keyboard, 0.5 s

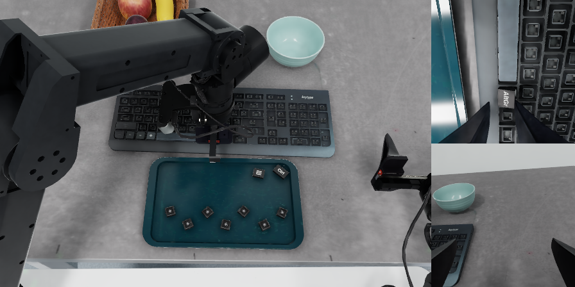R 307 496 275, -1 24 97, 100 7 -1, 88. L 1 592 345, 2 100 3, 4 -3 100, 20. Camera 623, 0 87 48, 100 0 0

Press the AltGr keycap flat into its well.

L> d1 s2 x1
